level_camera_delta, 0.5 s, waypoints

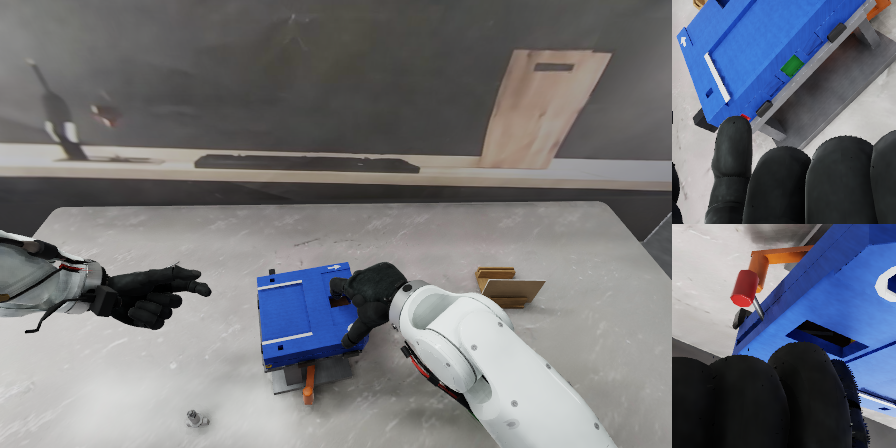R 36 562 345, -46 88 -11, 21 -1 -98, 71, tips -26 -104 192, -9 -198 204, 2 -129 114, 45 -151 89, 21 -128 75. L -230 510 375, 97 -11 24, 10 99 7, 32, tips -26 139 206, -25 172 194, -16 130 115, -2 131 104, 11 127 98. Camera 711, 0 70 72, 100 -1 0

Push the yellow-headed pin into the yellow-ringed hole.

R499482501501500500502t500500500i500500500m500500500 L497498500501500501503t500500500i500500500l500500500
